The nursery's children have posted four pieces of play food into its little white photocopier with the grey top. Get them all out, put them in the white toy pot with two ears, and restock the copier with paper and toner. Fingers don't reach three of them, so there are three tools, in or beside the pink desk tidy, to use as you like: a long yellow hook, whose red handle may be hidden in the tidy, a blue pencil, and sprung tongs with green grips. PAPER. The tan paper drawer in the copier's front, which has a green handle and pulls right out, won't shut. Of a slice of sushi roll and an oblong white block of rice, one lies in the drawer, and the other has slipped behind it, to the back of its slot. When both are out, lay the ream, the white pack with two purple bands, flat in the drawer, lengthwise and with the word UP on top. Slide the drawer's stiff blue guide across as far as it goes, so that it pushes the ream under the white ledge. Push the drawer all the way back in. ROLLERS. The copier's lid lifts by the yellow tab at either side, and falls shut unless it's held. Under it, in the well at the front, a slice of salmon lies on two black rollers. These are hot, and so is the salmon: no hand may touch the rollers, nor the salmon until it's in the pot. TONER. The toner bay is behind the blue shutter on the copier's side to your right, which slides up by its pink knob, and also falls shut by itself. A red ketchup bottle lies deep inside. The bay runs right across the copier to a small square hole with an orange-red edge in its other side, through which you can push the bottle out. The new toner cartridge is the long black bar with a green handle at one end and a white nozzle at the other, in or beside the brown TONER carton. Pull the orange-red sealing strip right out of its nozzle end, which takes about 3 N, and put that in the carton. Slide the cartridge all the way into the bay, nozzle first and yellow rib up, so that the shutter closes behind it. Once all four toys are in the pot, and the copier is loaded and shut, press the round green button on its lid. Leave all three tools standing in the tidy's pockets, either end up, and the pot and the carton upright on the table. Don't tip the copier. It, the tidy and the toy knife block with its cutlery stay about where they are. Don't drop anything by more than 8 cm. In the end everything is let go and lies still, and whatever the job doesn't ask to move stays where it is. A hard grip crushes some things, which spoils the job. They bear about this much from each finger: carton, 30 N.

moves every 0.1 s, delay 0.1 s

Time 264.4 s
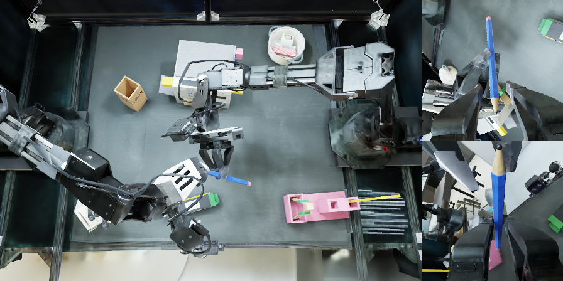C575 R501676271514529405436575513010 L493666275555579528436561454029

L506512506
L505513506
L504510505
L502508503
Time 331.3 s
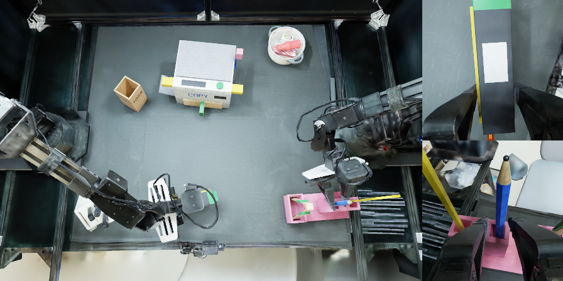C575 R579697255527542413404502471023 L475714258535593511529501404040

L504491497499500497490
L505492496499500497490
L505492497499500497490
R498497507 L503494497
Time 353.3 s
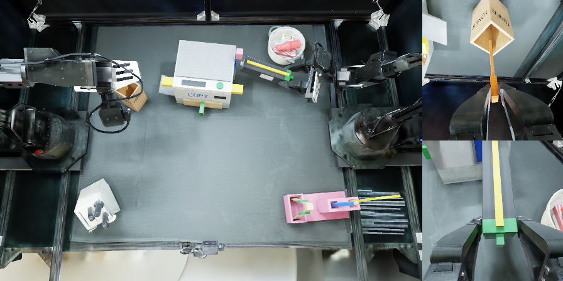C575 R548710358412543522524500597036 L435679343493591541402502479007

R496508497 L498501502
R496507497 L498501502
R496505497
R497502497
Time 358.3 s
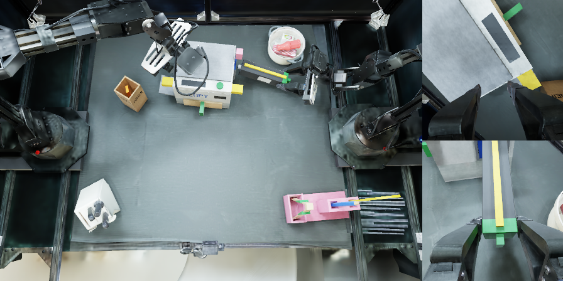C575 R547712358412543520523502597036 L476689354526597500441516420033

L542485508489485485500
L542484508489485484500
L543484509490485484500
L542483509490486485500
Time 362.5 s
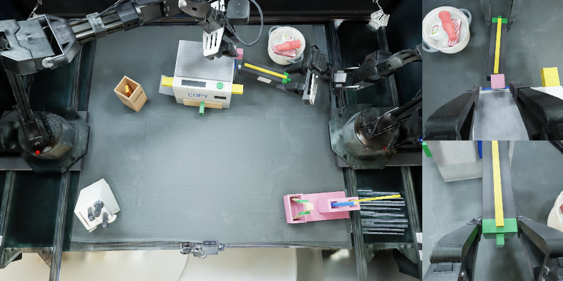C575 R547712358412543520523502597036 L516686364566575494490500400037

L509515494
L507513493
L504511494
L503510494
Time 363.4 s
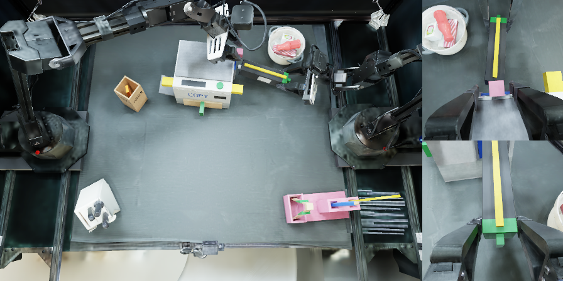C575 R547712358412543520523502597036 L519690363565575493490499401037

L501502499
hold
hold
hold
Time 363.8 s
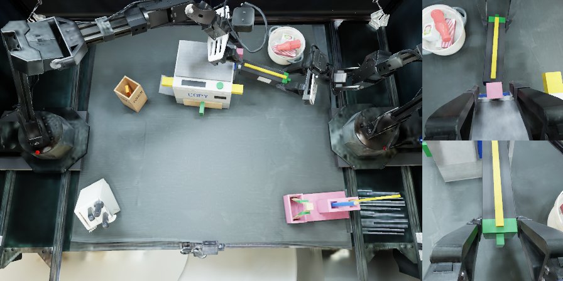C575 R547712358412543520523502597036 L519690362565576492489499401037

hold
L500499500501500500462
L500499500501500500462
L500500499500500500477
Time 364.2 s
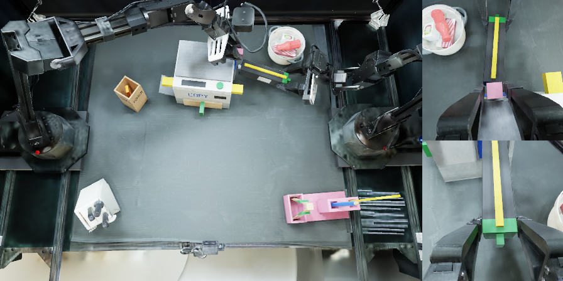C575 R547712358412543520523502597036 L519690362565576493489499401020

L500499500500500500483
L500501500500500500483
L500501500500500500483
L500492500
L500486500
L500481499
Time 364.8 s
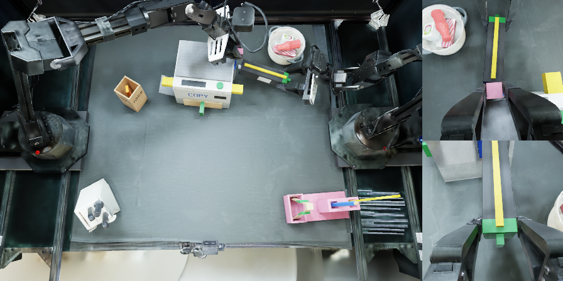C575 R547712358412543520523502597036 L519690362565576492490499401018

L500477500
L499475500
L499473500
L499470500
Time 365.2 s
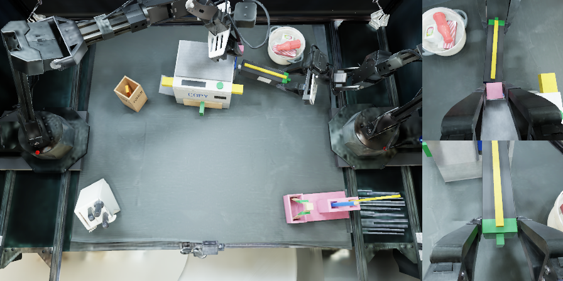C575 R547712358412543520523502597036 L519686362564577492489499401018

L500468500
L500474500
L500482500
L499487500
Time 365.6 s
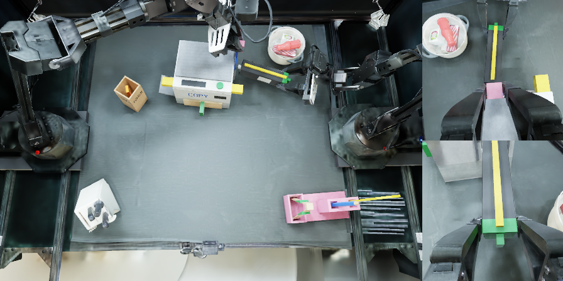C575 R547712358412543520523502597036 L519681362563577492489498401018

L499488500
L500489500
L500493500
L500497500
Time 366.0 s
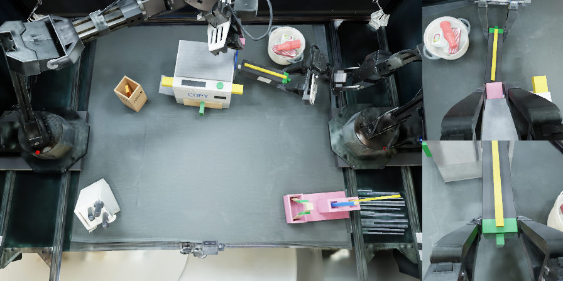C575 R547712358412543520523502597036 L519678362565576493490499401018

L500498500
hold
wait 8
R497500501
R494500501
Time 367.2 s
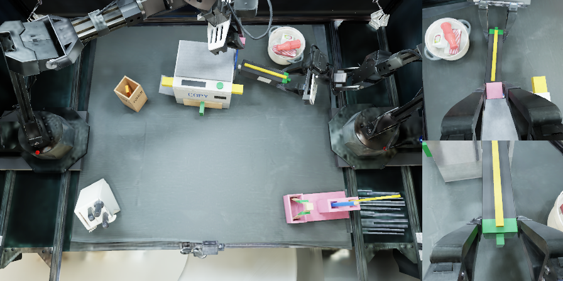C575 R547712358412543520523502597036 L519677362565576493490499401018

R492500501
R491501501
R491501501
R492501501
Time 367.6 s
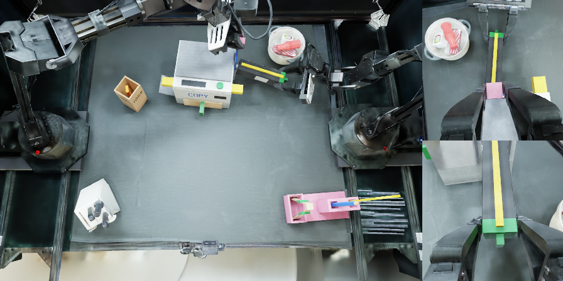C575 R544712358412543520523501597036 L519677362565576493490499401018

R493500502
R494500502
R497500501
R498500501
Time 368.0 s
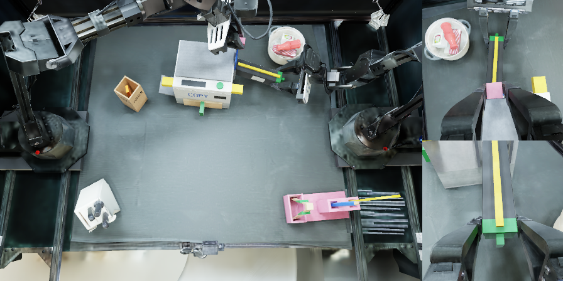C575 R542712358412543520523501597036 L519677362565576493490499401018

R499502499
R499503498
R498504495
R499505494
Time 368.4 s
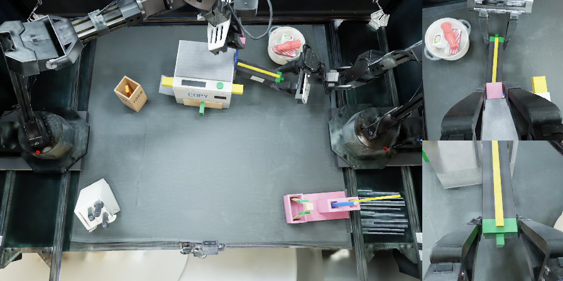C575 R542712358412543521524502597036 L519677362565576493490499401018

R500504495
R500503495
R501502496
R501502496
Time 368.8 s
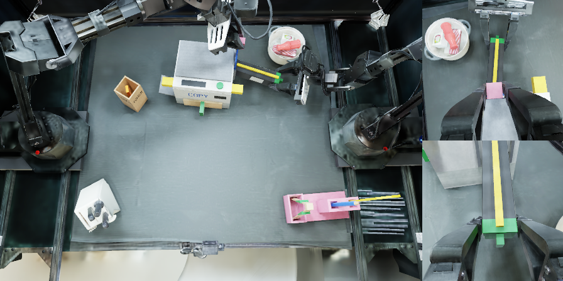C575 R541713358412543521524501597036 L519677362565576493490499401018

R499501497
R497500498
R497500498
R496499499499498499490
R495498501
R495498500
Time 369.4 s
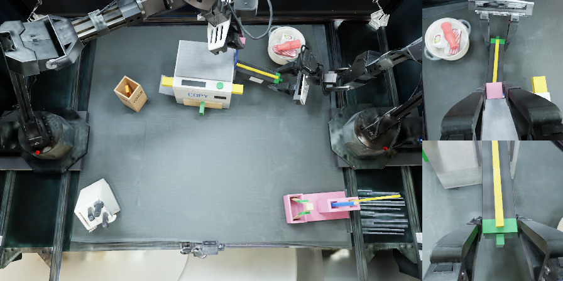C575 R541713358412544520524503597036 L519677362565576493490499401018

R496498500
R497498499
R497498499
R498498499
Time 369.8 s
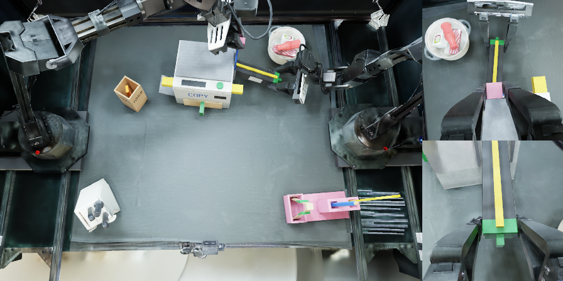C575 R540713358413544520524503597036 L519677362565576493490499401018

R498497499
R498498499
R498498499
R499499498
R499499499
R499499499
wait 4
R498497501500498499490
R498496503500497497490
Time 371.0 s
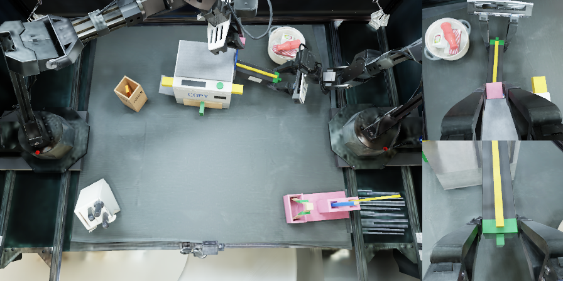C575 R540713358413544520523503597036 L519677362565576493490499401018

R498495505500496495490
R499496505500495495490
R499496505500495495490
R500497505500495495490
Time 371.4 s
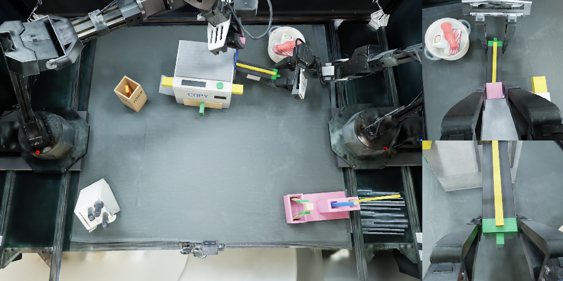C575 R539711360414548515519503598036 L519677362565576493490499401018

R498497506500495495490
R498497507500496495490
R495497506500496496490
R494497506501497496490
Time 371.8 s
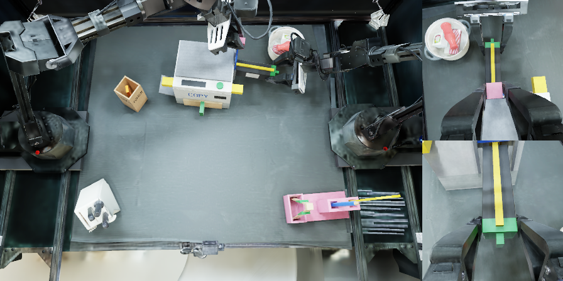C575 R537709361415552510513503599036 L519677362565576493490499401018

R491498505500497497490
R489499506500498497490
R486499505
R483501504
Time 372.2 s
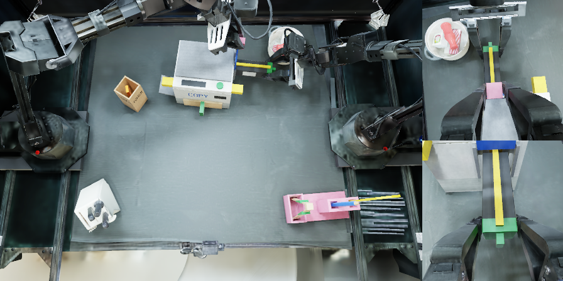C575 R534708363417555507510502600036 L519677362565576493490499401018

R482502504
R481503504
R480503504
R480502504
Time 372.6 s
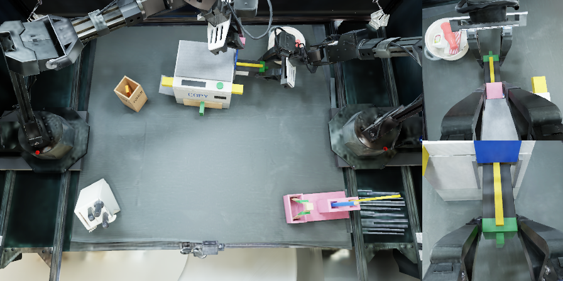C575 R528708363417556506509502600036 L519677362565576493490499401018

R486502504
R487501503
R487502503
R487501503
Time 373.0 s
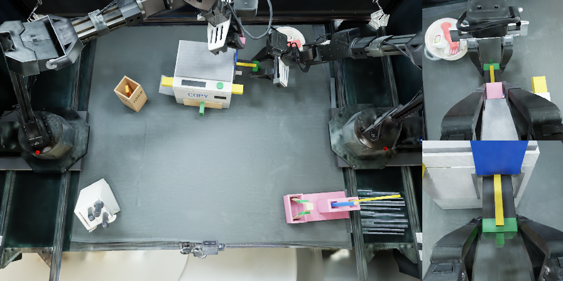C575 R524708364417556506509502600036 L519677362565576493490499401018

R491501503
R492501503
R491501502
R491501502
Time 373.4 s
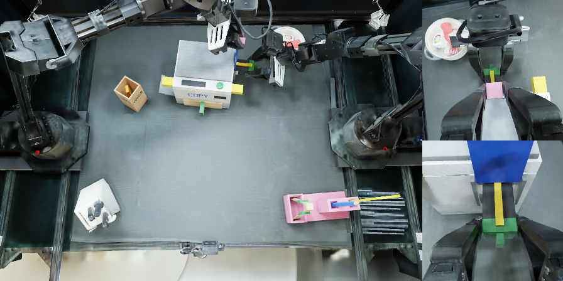C575 R521708364417556506509502600036 L519677362565576493490499401018

R491501502
R492501503
R491500503
R493500502
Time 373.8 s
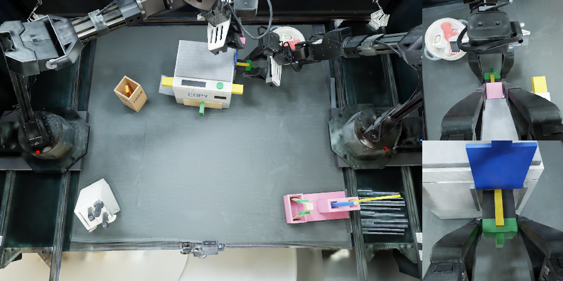C575 R519708364417556506509502600036 L519677362565576493490499401018

R496501502
R497500502
R497500502
R497501501
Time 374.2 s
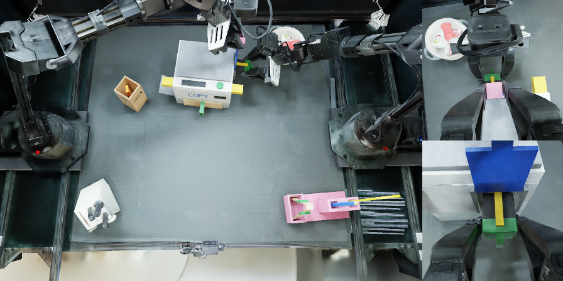C575 R518709364417556506509502600036 L519677362565576493490499401018

R498501501
hold
hold
hold
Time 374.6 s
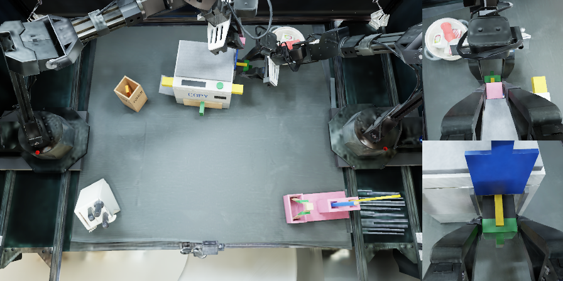C575 R517709364417556506509503600036 L519677362565576493490499401018

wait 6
R501500501501500499514
R500500501500500500510
R501500501500500500509
R502500503
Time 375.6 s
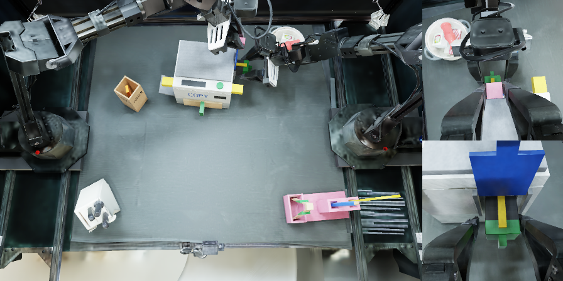C575 R517709364417556506509503600046 L519677362565576493490499401018

R502500504
R502500504
R510500502501501504500
R517499501501501508500
R523500498500502510500
R525501496499502510500
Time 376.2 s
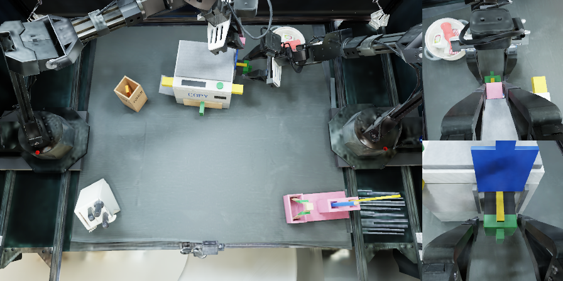C575 R520708364414551506508500600046 L519677362565576493490499401018

R525501495499502511500
R526502495499502511500
R517502496499502507460
R509502496498502503460
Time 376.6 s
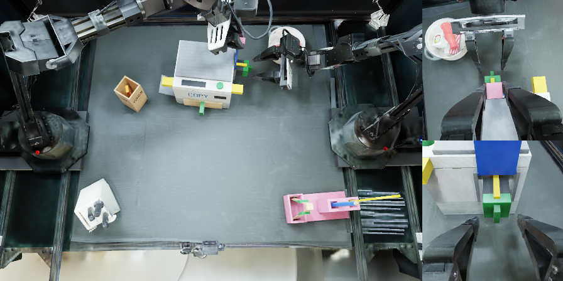C575 R527707364408539508509500600039 L519677362565576493490499401018

R504503495498501500468
R503504495498500499487
R503503497
R503504496
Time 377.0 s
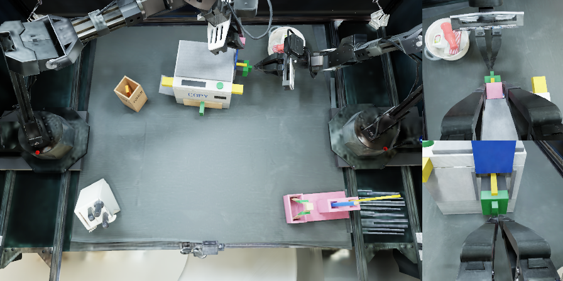C575 R528707364408537509510501600000 L519677362565576493490499401018

R502503496
R495501499
R489501501
R483500502
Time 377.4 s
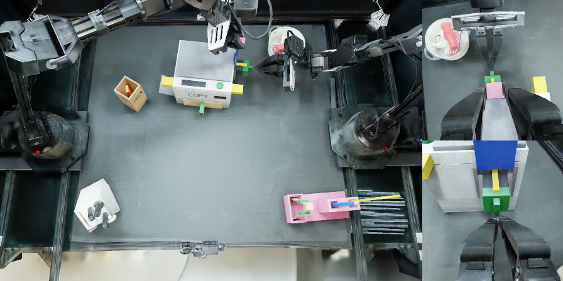C575 R528707363408538509510502599000 L519677362565576493490499401018

R480499503
R480498503
R480497504
R480498504
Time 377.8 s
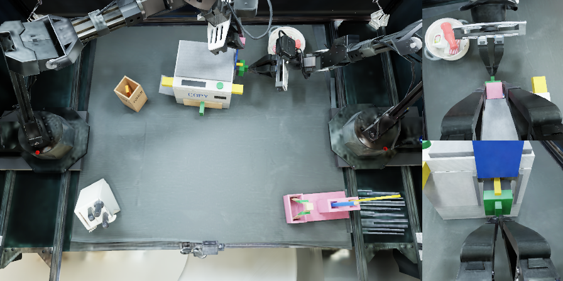C575 R523708364408539508510502599000 L519677362565576493490499401018

R479497504
R479497503
R482497503
R487497503
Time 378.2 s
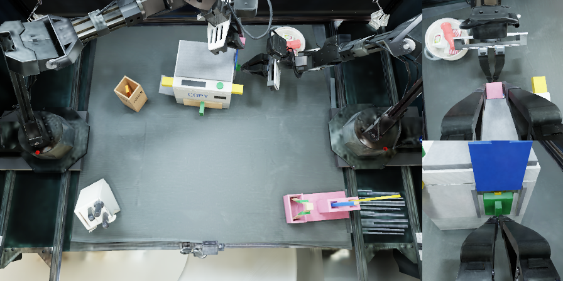C575 R517708364408539508510502599000 L519677362565576493490499401018

R488497503
R489496503
R488496502
R490496501
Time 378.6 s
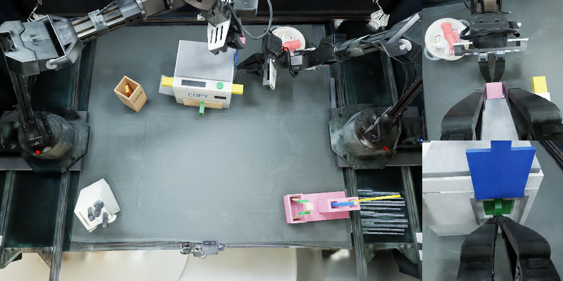C575 R515708365408539508510503599000 L519677362565576493490499401018

R491497502
R491496502
R490496502
R491496502
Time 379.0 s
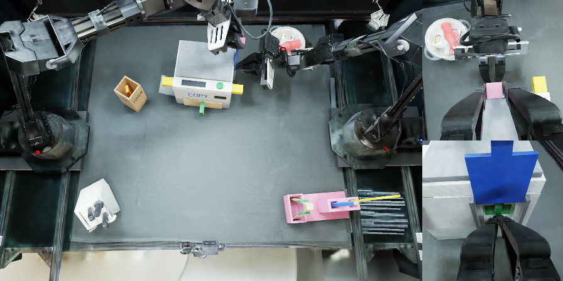C575 R513708365408539508510503599000 L519677362565576493490499401018

R493497501
R494496501
R494495501
R494496501
R494495500
R494495501
R494496499
R494495500
R495495500
R495496500
R495495500
R495496500
R495496500
R495496500
R495496500
R495496500
R503496499
R512495498
R510495498
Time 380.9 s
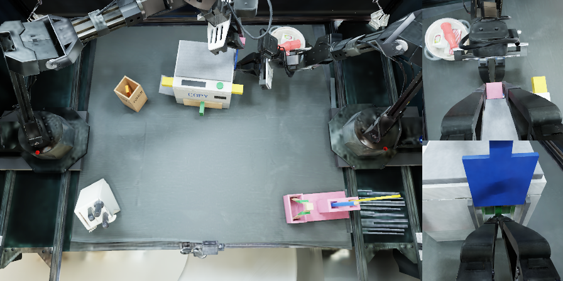C575 R513709365408539508510503599000 L519677362565576493490499401018

R515494500502500501514
R517493501502501501509
R519493501501501501507
R513495501
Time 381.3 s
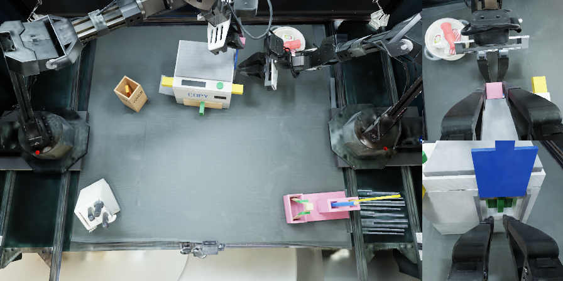C575 R516708364408538507509503600009 L519677362565576493490499401018

R511495501501501500521
R510494500501501500521
R510494501501501500512
R510495502
